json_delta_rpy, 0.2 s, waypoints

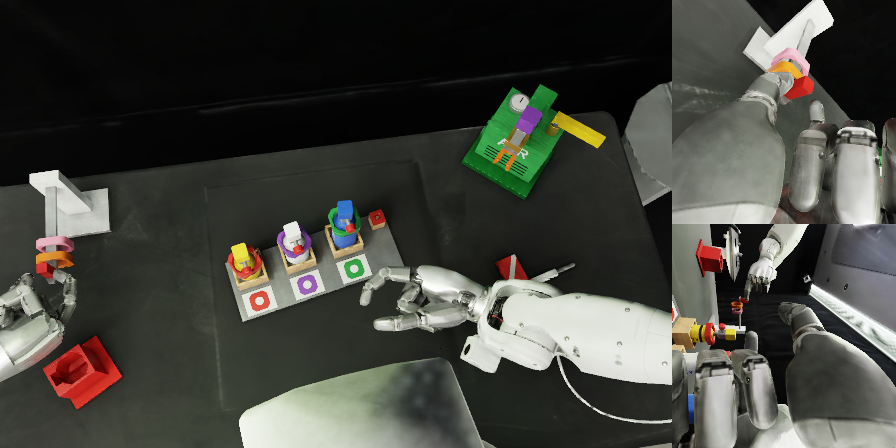R 322 -59 173, -25 97 1, -79 -20 58, 39, tips -54 -71 200, -51 -118 200, -27 -76 100, -7 -79 93, 14 -82 84. L 464 405 160, 96 -5 -26, -4 -100 4, 31, tips -47 75 196, -45 114 196, -26 77 98, -6 78 94, 16 80 88. Camera 170 25 1028, 32 -6 -94, -18 -98 0

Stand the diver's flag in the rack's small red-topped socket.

{"right": {"rotation": {"roll": 0.0, "pitch": 0.0, "yaw": -0.1}, "grip": 0.43, "thumb": {"thumb_x": 0.2, "thumb_y": -0.6, "thumb_z": -0.1}, "index": {"index_x": 0.1, "index_y": 0.3, "index_z": -0.1}, "little": {"little_x": 0.1, "little_y": 0.1, "little_z": 0.1}}, "left": {"position": {"x": -7.9, "y": 1.5, "z": 8.6}, "rotation": {"roll": 0.0, "pitch": 0.0, "yaw": 0.1}, "grip": 0.34, "thumb": {"thumb_x": 0.1, "thumb_y": 0.2, "thumb_z": -0.1}, "index": {"index_x": 0.1, "index_y": -0.2, "index_z": -0.1}, "middle": {"middle_x": 0.0, "middle_y": -0.1, "middle_z": 0.1}, "little": {"little_x": 0.0, "little_y": -0.1, "little_z": 0.1}}}
